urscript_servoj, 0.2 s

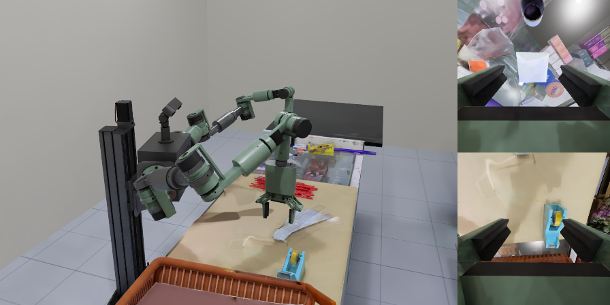R joints 28 30 9 -75 107 120 -34, 544 -470 182, 0 0 -100, 96 -29 0, 74. L joints -17 18 -1 -80 -103 104 28, 591 633 52, 0 0 -100, -81 -59 0, 75. Torso joints 482. Base. Head 0 41. Camera 526 -1635 835, -11 93 -34, 99 12 0
servoj([0.4912, 0.5232, 0.1619, -1.3175, 1.8666, 2.0913, -0.6000]) # right
rq_move(6) # right
servoj([-0.3017, 0.3092, -0.0228, -1.3985, -1.7905, 1.8145, 0.4953]) # left
rq_move(2) # left
set_torso([0.482])
set_base([0.000, 0.000, 0.0000])
set_head([0.0001, 0.7205])

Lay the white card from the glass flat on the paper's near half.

rq_move(1) # right
servoj([-0.2592, 0.2729, -0.0167, -1.4360, -1.7902, 1.7574, 0.5082]) # left
rq_move(0) # left
set_head([0.0002, 0.7188])
